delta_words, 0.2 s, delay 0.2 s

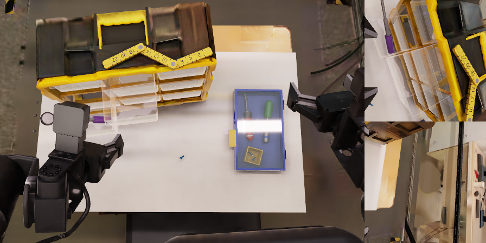R 271 623 204, -13 57 81, 99 1 15, 107. L -169 655 89, 11 83 54, 98 0 -19, 67. Camera 975, 0 98 18, 100 0 0

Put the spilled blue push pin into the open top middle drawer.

L right 49 down 90 near 33 tipnear 7 cw 15 tipleft 1 close 41
